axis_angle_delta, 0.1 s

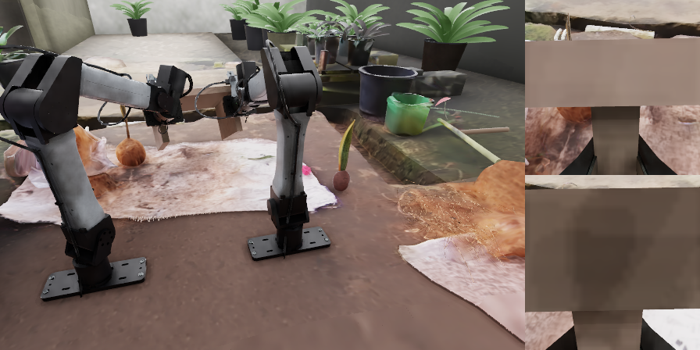R 471 -165 199, 87 20 -45, 21 -98 -3, 20. L 407 66 218, 89 21 -41, 22 -98 -3, 20. Camera -542 -11 529, 84 -22 -50, -25 -97 0

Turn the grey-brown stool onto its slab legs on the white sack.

right position: 1.6 0.2 2.7; rotation: 0.11 -0.99 0.01 11.6; gripper: 0.0
left position: 1.5 -0.1 0.6; rotation: -0.12 -0.99 0.05 10.1; gripper: 0.0
